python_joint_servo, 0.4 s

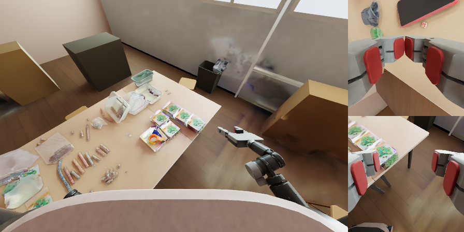R joints -108 92 -113 109 -28 -48 -155, 537 -396 329, 74 2 -67, 1 -100 -1, 105. L joints -80 -92 85 -35 35 64 -73, -94 692 93, -53 47 -70, 52 -47 -71, 12. Torso joints 384. Base. Camera 80 -1 1075, 61 0 -79, 0 -100 0
right.servo_j([-1.889, 1.611, -1.964, 1.908, -0.487, -0.843, -2.699])
right.gripper.move(0.105)
left.servo_j([-1.389, -1.597, 1.487, -0.611, 0.619, 1.121, -1.267])
left.gripper.move(0.012)
torso.move(0.384)
base.move(0.000, 0.000, 0.000)

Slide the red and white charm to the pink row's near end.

left.servo_j([-1.468, -1.550, 1.589, -0.355, 0.572, 0.967, -1.381])
